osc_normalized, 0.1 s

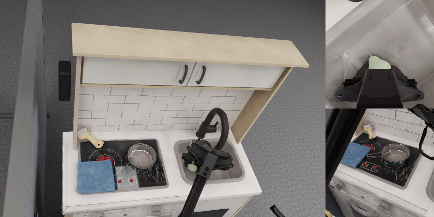R 336 -203 -42, 16 -18 -97, -59 -80 5, 39. Camera -208 243 886, 63 -30 -72, -18 -96 24

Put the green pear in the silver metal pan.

[-0.002, 0.003, 0.026, -0.003, 0.000, 0.003, -0.14]
